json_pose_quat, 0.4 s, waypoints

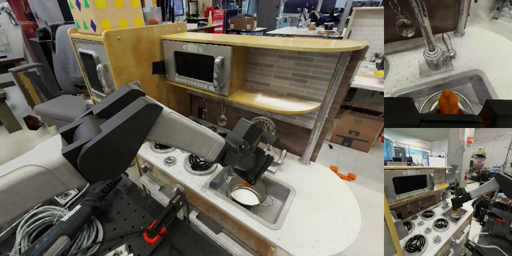R 633 -171 107, 72 -20 -66, -26 -96 0, 37. Camera 202 -311 575, 62 57 -54, 66 -75 -4
{"arm": {"position": [0.633, -0.171, 0.107], "rotation": [0.055, 0.904, -0.121, 0.406], "gripper": 0.037}}

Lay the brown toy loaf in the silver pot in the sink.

{"arm": {"position": [0.627, -0.170, 0.055], "rotation": [0.056, 0.912, -0.121, 0.389], "gripper": 0.031}}
